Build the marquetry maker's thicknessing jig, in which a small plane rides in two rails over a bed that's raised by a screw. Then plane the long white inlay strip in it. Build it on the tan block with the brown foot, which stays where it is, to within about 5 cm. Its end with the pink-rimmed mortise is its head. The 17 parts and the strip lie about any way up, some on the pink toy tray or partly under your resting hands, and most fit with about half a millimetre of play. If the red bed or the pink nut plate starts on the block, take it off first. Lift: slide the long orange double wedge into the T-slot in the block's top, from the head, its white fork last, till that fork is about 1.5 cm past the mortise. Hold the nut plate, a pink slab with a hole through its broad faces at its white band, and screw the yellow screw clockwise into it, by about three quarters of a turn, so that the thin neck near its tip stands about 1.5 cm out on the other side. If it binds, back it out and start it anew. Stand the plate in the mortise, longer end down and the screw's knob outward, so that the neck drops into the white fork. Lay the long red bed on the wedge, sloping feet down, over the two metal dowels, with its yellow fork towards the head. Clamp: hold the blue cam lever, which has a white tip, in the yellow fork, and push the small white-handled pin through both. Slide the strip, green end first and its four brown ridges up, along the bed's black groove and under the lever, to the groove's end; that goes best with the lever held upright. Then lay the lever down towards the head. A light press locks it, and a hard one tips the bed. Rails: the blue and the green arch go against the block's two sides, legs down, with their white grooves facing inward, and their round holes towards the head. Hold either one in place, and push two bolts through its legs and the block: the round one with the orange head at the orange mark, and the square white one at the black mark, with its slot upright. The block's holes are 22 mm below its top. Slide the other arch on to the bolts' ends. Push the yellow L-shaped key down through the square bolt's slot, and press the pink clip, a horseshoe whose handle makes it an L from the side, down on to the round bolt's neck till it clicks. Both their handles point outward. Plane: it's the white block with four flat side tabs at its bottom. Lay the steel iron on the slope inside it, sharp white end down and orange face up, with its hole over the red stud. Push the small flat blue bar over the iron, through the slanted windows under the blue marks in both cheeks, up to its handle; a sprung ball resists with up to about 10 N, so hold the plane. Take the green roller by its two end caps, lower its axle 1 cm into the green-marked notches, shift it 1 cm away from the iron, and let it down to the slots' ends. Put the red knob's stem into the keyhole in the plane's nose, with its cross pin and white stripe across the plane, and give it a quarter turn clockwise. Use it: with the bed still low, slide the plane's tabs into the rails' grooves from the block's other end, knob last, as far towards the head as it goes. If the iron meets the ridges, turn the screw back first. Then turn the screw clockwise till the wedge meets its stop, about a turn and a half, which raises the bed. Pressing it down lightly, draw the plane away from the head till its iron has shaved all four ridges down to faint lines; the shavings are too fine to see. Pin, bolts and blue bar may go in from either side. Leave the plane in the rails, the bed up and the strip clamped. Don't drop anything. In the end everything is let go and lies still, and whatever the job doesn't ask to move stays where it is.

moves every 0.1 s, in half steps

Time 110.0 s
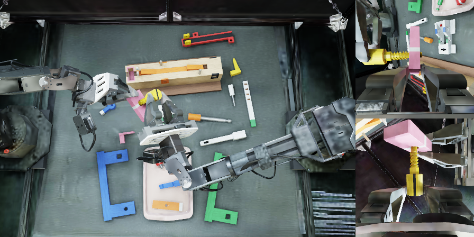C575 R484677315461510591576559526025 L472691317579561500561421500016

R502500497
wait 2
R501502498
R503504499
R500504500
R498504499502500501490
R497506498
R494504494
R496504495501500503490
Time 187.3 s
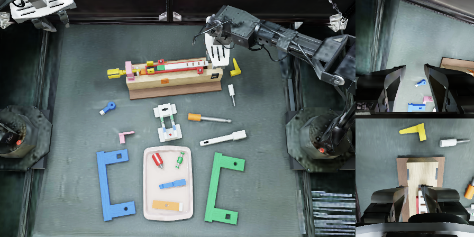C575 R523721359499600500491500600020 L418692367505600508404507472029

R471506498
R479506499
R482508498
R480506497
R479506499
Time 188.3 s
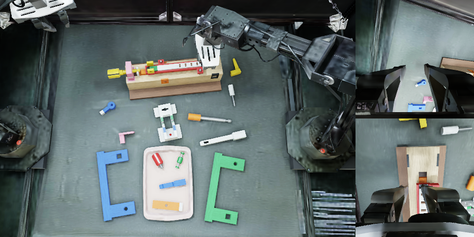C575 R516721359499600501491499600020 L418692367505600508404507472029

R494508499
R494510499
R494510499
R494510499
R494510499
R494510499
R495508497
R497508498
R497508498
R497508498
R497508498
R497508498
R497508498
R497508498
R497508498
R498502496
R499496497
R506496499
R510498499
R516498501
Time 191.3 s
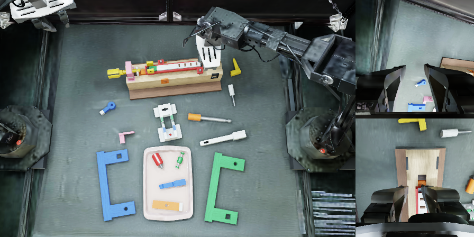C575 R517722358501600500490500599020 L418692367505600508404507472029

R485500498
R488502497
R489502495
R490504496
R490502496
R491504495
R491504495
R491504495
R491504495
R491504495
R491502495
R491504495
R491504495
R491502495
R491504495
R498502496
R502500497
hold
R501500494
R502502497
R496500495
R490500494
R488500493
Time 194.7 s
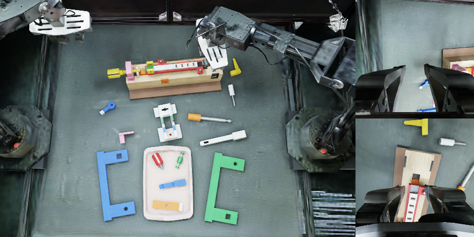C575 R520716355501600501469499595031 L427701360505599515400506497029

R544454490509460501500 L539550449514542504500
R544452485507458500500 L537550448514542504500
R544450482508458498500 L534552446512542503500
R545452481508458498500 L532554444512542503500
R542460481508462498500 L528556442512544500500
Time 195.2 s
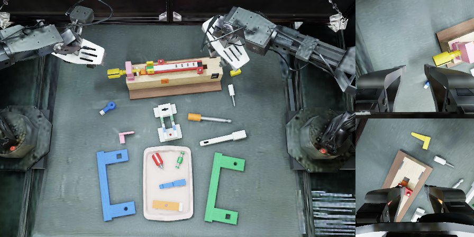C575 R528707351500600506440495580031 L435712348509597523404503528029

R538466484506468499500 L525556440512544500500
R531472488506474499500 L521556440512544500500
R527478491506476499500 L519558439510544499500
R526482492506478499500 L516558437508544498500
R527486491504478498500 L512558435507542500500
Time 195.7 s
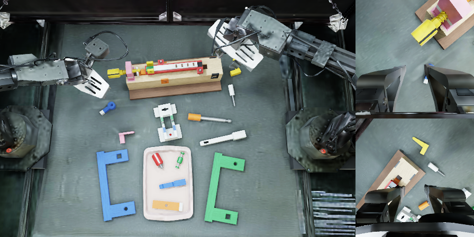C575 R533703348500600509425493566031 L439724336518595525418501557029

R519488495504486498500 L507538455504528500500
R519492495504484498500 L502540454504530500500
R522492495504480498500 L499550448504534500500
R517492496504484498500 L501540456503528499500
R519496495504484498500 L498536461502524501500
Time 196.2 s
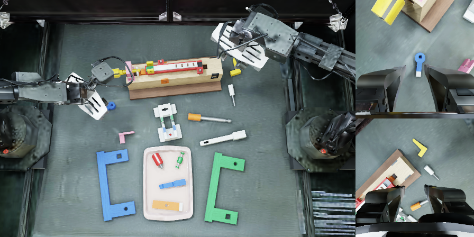C575 R536702347500599511418494557031 L440731326525594524432500573029

R521498492505476496500 L493536465501522503500
R525504494507468497500 L495528471501516503500
R523512493507464497500 L496518483499510502500
R522524495507462497500 L495512492
R519534495508460495500 L493510496
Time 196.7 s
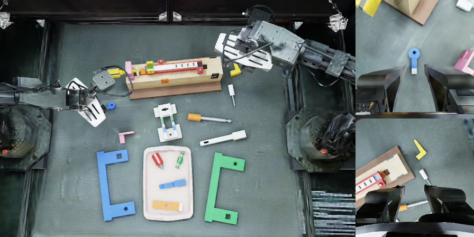C575 R540705345500599514406495534031 L441734323528594522438500578029

R517550499508458495500 L491510495
R514560499506458494500 L490510496
R512572500505460496500 L492510498
R510580499503462495500 L492510498
R509566501503472495500 L495508497
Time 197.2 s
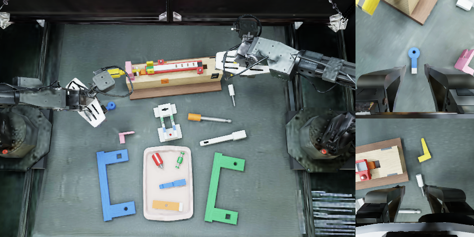C575 R541718344497598517400496504031 L441734323528594522438500579029

R510560499501476494500 L493508496
R511556497500478496500 L493508496
R509554496500482496500 L493508496
R509546496500484496500 L492508498
R508538498500486496500 L492508498
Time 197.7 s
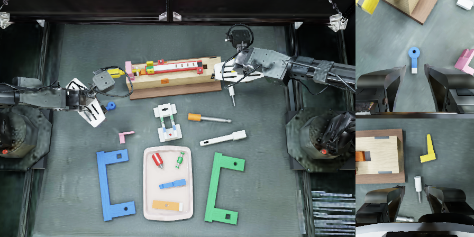C575 R542728344497598517400498490031 L440734322528594522438500579029

R510532499500490496500 L494508499
R510528499499492497500 L497506498
R510526499499492497500 L497506498
R510524499499492497500 L497506498
R511524497499494497500 L497506498
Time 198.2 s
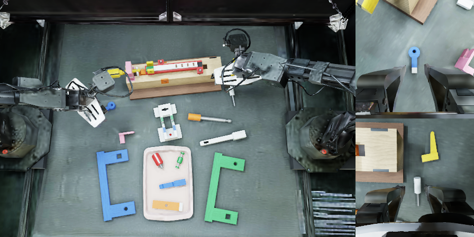C575 R542733343496598517401499485031 L440734322528594521438500579029

R510522499499494497500 L497506498
R510516499 L497506498
R509512501 L497506498
R509508501 L497506498
R510508499
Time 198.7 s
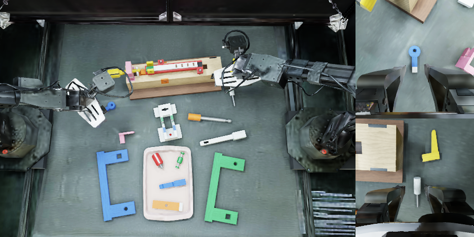C575 R542734343496598517401499483031 L440735322527594521438500579029

R509508501
R509508501
R509508501
R509506501
R509506501
R509506501
R509508501
R509506501
R509506501
R506504501
R506504501
R506504501
R506504501
R506504501
R506504501
R503504502
R503504502
R503502502
R503502502
R503502502
R503502502
R503502502
hold
R503516502 L502514501
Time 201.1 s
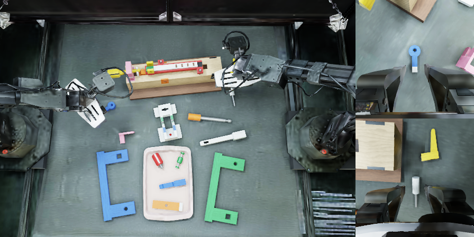C575 R543735343497599517402500482031 L440736322527594521439500579029

R504528505 L503526502
R503532507 L502532504
R504524505 L501524503
R502520504 L498520503
R501518503 L498518503
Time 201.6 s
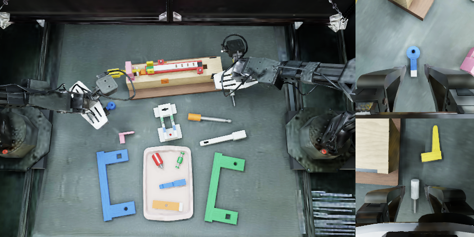C575 R543741343497599517402500481031 L441741322527594521439500580029

R502518504 L498518503
R502516504 L498520503
R501516506 L498518503
R502516504 L498516503
R501510503 L496510502
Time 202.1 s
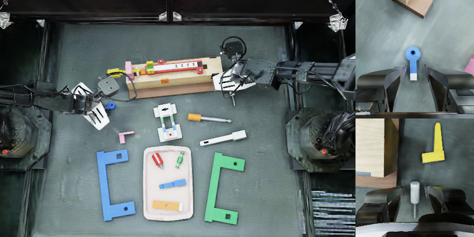C575 R543744343497599517402500480031 L441744323527594521439500580029

R502504501 L496506502
L496502502
L496502502
L496502502
L496502502
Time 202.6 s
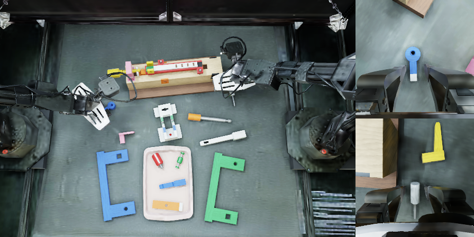C575 R543744343497599517402500481031 L441745323527594521440499580029

L496500502
L496500502
L496500502
L496500502
L496500502
L496500502
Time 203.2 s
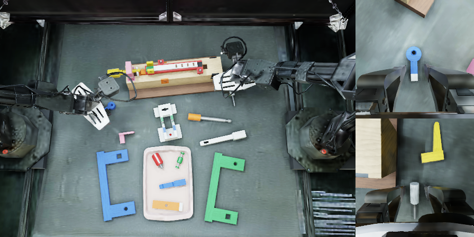C575 R543745344497599517402500482031 L441745323527594521439499579029

hold
hold
hold
hold
R499500502502498501468 L500498500500498500471
R499500502502498501468 L500498500500498500471
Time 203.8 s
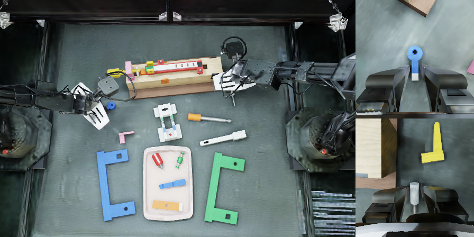C575 R543745344497598517402500481016 L440745323526594521438500579013

R500500500500500500482 L500498500500500500484
R500500500500500500486 L501498498500500500491
R500500500500500500486 L500498500500500500491
R500498500500500500486 L502498501500502500491
R500482500 L502480501
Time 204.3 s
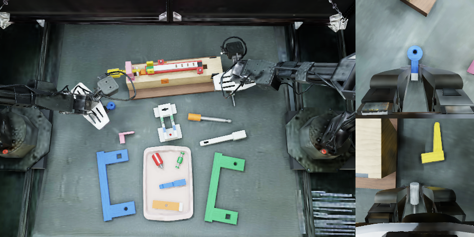C575 R543745344497599517402500481014 L440745323526594521438500578010

R500464500 L502462501
R497450501 L504452500
R491444506 L508452502
R489458507 L511468502
R489474507 L511482502
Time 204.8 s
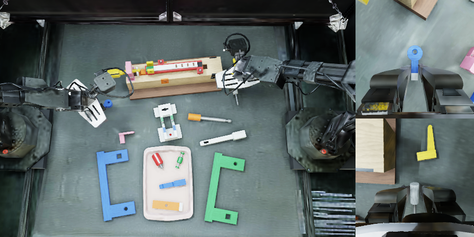C575 R545739343499599516402502482014 L439738323525595520438500578010

R490484505 L509490501
R489484507 L511492502
R489484507 L511492502
R489484507 L511492502
R489484507 L511492502
R489484507 L511492502
R492490505 L511492502
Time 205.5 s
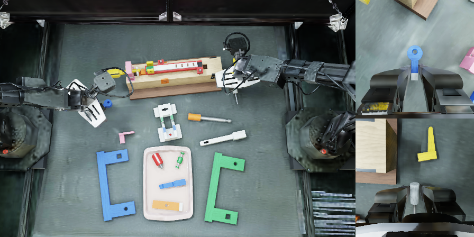C575 R544738343498599516402501482014 L439738323525595520437500578010

R493490503 L511492502
R493490503 L511492502
R493490503 L511492502
R493492503 L509496501
R493492503 L506496501
R494492501 L504498500
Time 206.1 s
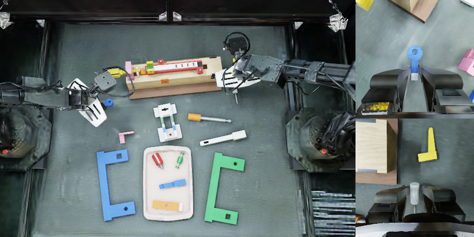C575 R544738343498599517402501482014 L440737323526594521438500578010

R494494501
R493494503
R494494501
R494494501
R494496501
R494496501
R494496501
R494496501
R494496501
R497496501
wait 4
R499476494498502503490 L499478509509506505491
R499454490496504507490 L500454519514514511491
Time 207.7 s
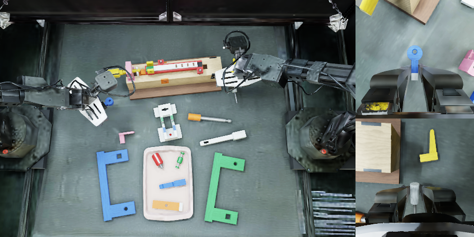C575 R543735343496599516402499482014 L440735324524594523440497580010

R469434497490506517490 L501428529523522516491
R439424507486506527490 L501412533526524518491
R426436518485506528490 L499412532528524520491
R426448520487506525490 L497418531525522520491
R442466518488504519490 L497436524519516514491
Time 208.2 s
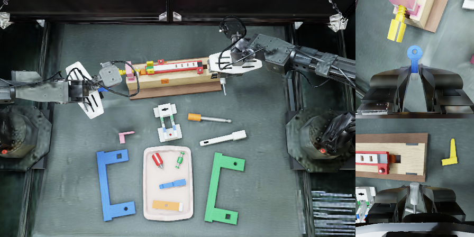C575 R531720345478597508403480485014 L440719331515592536457474586010

R442478521490502517490 L496438526518516516491
R438478528490502517490 L497432528522520518491
R451484522492502514490 L497444520517514515491
R449484525492502514490 L500446519518516516491
R440482529491502518490 L500440523521520520491
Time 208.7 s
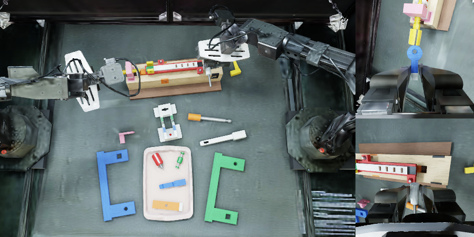C575 R519715350466594503407467487014 L439707337507588546474457586010

R455488524494502513490 L502454520517514515491
R453488530494502513490 L504458521516516517491
R441482534494500517490 L507456523519520523491
R459490529494502513490 L507466516514514516491
R464492527495502511490 L511470516515516518491
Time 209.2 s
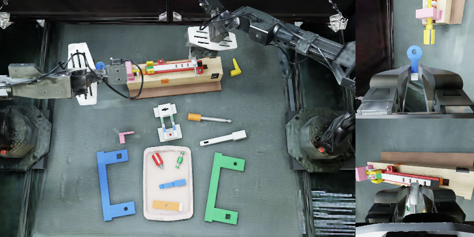C575 R508711355456590500411456489014 L439699341501583555492445583010

R460490527497500512490 L515468521516520524491
R459490529496500514490 L520468522519524530491
R464492527497502512490 L524470522519524530491
R467494527496502510490 L531478519517526529491
R467492527498502511490 L533482518517526529491
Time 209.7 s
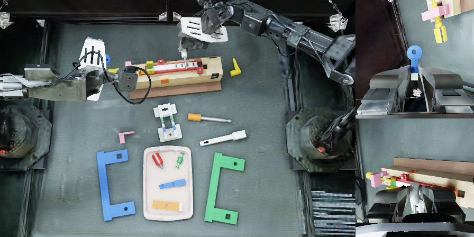C575 R501708360448586498415448489014 L444694346495576565522437575010

R469492528498500511490 L536488518516524531491
R469494528498502511490 L537492516516524531491
R470492529498502511490 L540496515516526531491
R469492528498502511490 L542500512516526531491
R470494529498502511490 L540502508514522527491
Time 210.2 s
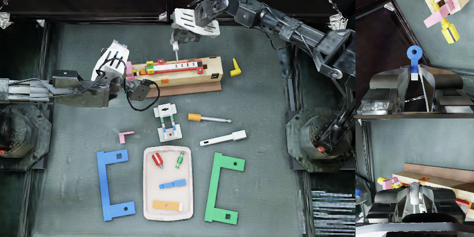C575 R494706365442581497419442490014 L452694349490566574552440561010

R470494529498500511490 L534502507511520523491
R470494529498502511490 L530502504509516520491
R472494530498502511490 L526502504509514520491
R473494528500502512490 L526502504508514517491
R474494526501502510490 L524502503508514517491
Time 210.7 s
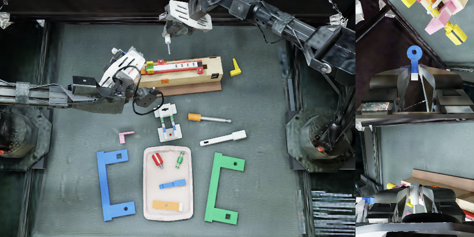C575 R488705370436577497424436490014 L458696351489560579569447550010

R476494527501502510490 L525502501508514517491
R474496526499500509490 L528502501508514517491
R476496527499500509490 L528504501508514517491
R477498526499500509490 L526504500510514518491
R478500524499502509490 L525504501509514520491
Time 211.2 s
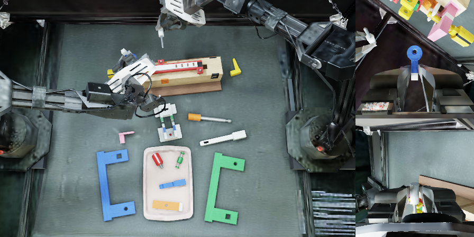C575 R483705375432573497427432490014 L463699351489555583581457539010

R476500523500502507490 L526502500509512520491
R485498517 L524502499509512520491
R490498508 L524502499510514518491
R493498503 L525502497509514520491
R494496501 L527504498509514520491
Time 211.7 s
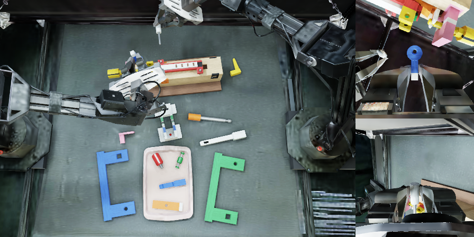C575 R482705378431572498428431491014 L469702352488548587591471528010

R494496501 L525502497511512521491
R494496501 L524502496511512521491
R494496499 L524500496511512521491
R494496499 L524498496512512519491
R494496499 L514494497509506512491
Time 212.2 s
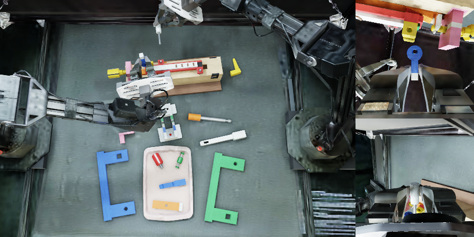C575 R482705378430572498429431491014 L474705352489541591597485519010

R494496499 L512492496508506510491
R494496501 L514490497509506512491
R496498500 L515492495509508512491
R497500498 L515490495510506514491
R497498498 L516490493511506516491
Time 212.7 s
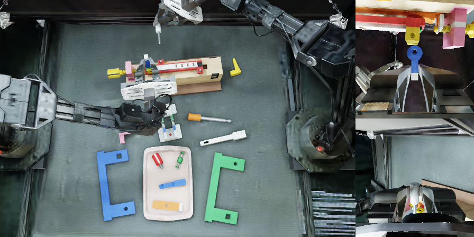C575 R482705378430571498429430491014 L476706351488535593599496514010

R497498498 L513490494509506512491
R497498498 L508488495506504506491
R497498498 L505486496
R497498498 L502486497
R497498498 L502484497
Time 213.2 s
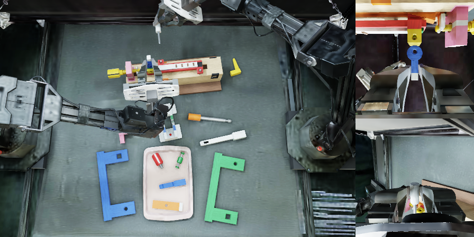C575 R482705378430571498429430491014 L478706351488532594599501512010

L502486497
L502486497
L500486496
L500486496
L499488497
L501488498
L501488498
L501490498
L501490498
L499490497
L498490499
L498490499
L498490499
L498490499
L500490500
L500492500
L500494500
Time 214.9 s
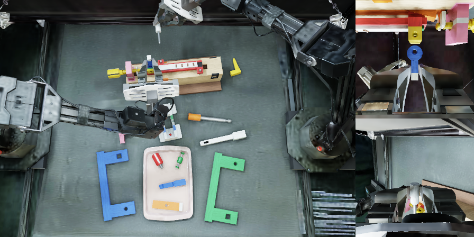C575 R482704378430571498429430491014 L478705351489531594599501512010

L500494500
L500494500
L500496500
L500496500
L500496500
L500496500
L500496500
L500496500
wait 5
L499502502
L498506503
L498510503
L497514505
L495512504
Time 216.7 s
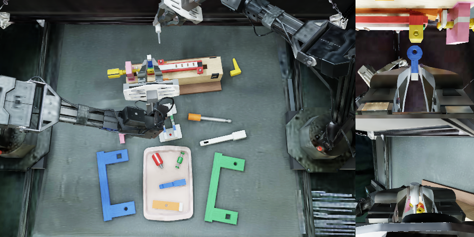C575 R482704378430571498429430491014 L478705351489531594599499511010

L495512504
L495512504
L495512504
L495510504
L495510504
L495510504
L498508503
L498508503
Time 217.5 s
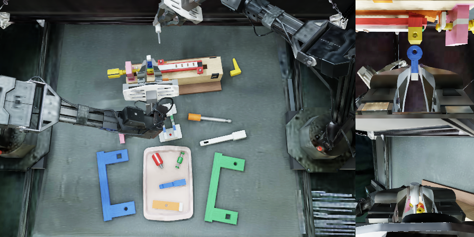C575 R482704378430571498429430491014 L478706351490531594599500511010

L498506503
L498506503
L498506503
L498506503
L499504502
L499504502
L499504502
L499504502
hold
hold
hold
hold
hold
hold
hold
hold
L499500502
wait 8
L499502502
L500504500
L500506500
L500506500
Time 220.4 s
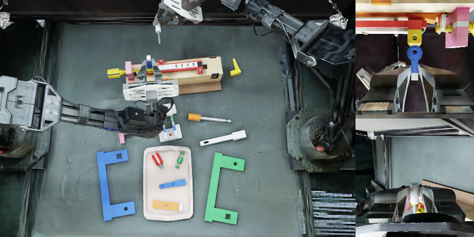C575 R482704378430571498429430491014 L478707351489531594599500512010

L500506500
L500504500
L500504500
L501506498
L499506497
L499506497
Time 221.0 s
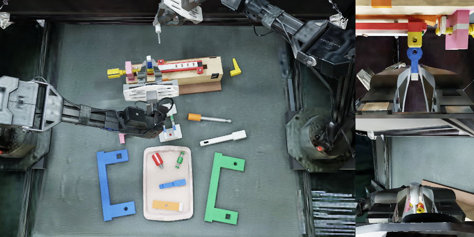C575 R482704378430571498429430491014 L478708351489531594599500512010

L498506499
L500506500
L500506500
L501508498
L501506498
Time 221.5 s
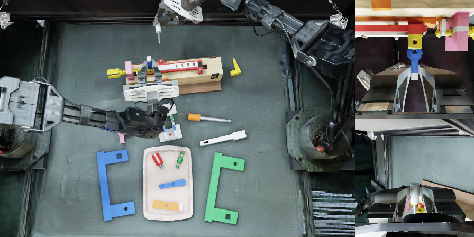C575 R482704378430571498429430491014 L478708351489531594599500512010

L500504500
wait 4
R493514493 L498506499
R486526489 L500510500
R480534483 L500512500
R476540474 L500512500
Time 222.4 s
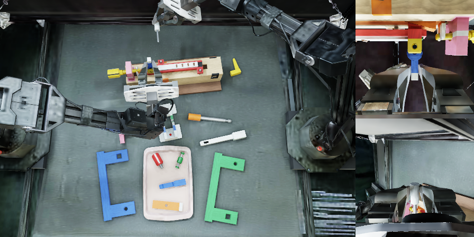C575 R481706380429570501430429492014 L478710351489531594599500512010

R474548463497496498490 L500512500
R470552453497494498490 L500512500499500497491
R473540448495492497490 L500508500
R471538444495490497490 L500504500
R470538439496490495490
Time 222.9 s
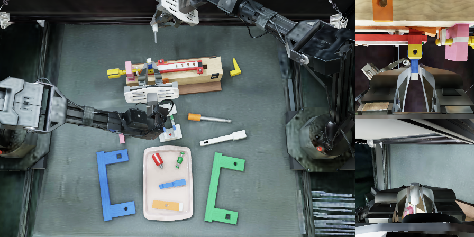C575 R479712382428569504430428494014 L478712351489531594599499511010

R469538436496490495490
R468532433496488495490
R468532431496486495490
R465532427496486495490
R465532424496486495490
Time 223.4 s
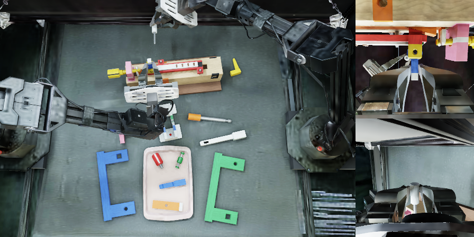C575 R478715383428570505430429495014 L478712351490532594599499511010

R462534420496484495490
R463530419495484497490
R464526417495482497490
R466526418496482495490
R466526418497482493490
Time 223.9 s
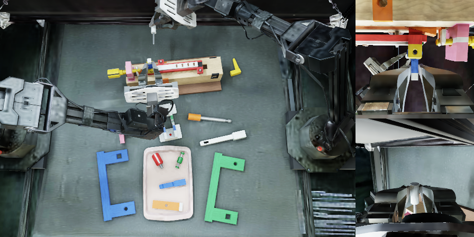C575 R478716384428569506431428497014 L478712351489532594599499511010

R468524419499482494490
R468522419496482495490
R468520419498482496490
R469520417498480496490
R468520419497480493490
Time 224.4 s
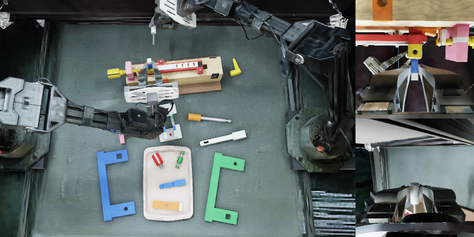C575 R478716384428569506431428497014 L478712351489532594599499512010

R468520419497482493490
R468520419496482495490
R466518418498482496490
R465518420498482496490
R466518418498482496490
R500500500500500500490
hold
R497502493
R498502492
R496500491
R496500491
R496500491
R496500491 L498500499
R496500491 L498502499
R497502489
R497502489
R496500491
R496500491
R497502489
R497502489
R496500491
R496500491
R497502489
R497502489
R496500491
R496500491
R497502489
R497502489
R506500490
R525500487
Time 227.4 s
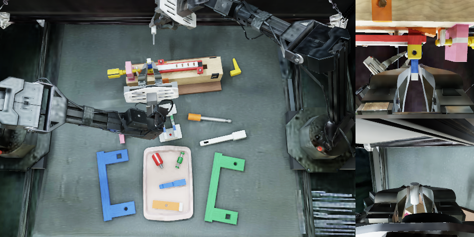C575 R478717383428570505430428496014 L478712351489531594599499512010

R534498486500500500490
R527490491
R518480502501506503490
R515480509501506503490
R514480511501506503490
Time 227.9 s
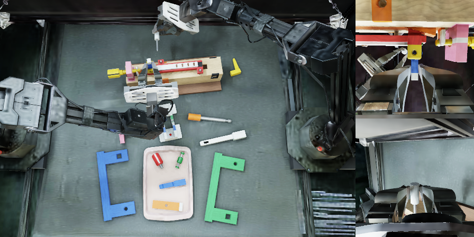C575 R480720380429570504430429495014 L478712351489531594599499512010

R514480511
R514478511
R514478511
R514480511
R513478513
R514480511
R513480513
R514480511
R514480511
R514480511
R514480511
R514480511
R512484512
